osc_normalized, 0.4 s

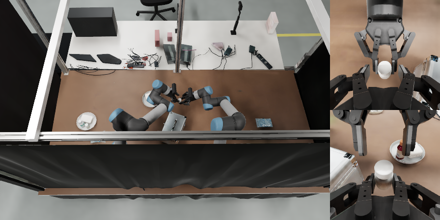R 532 10 187, -2 79 -62, 100 3 0, 30. L 533 39 245, 2 -62 -78, -100 -2 0, 52. Camera -493 146 2055, 45 0 -89, 1 -100 0

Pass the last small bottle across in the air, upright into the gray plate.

[0.000, 0.000, 0.000, 0.000, 0.000, 0.000, 0.70, 0.001, -0.020, -0.024, 0.000, 0.000, 0.000, -0.23]
